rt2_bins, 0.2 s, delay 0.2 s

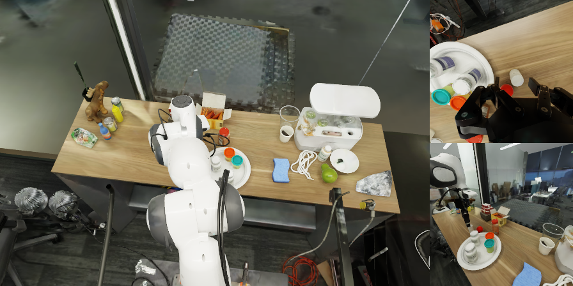R 621 191 85, -2 -1 -100, 29 96 -2, 63. Camera 5 -3 1198, 52 7 -85, 14 -99 0

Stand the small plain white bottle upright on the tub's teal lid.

0 128 128 128 128 128 128 58
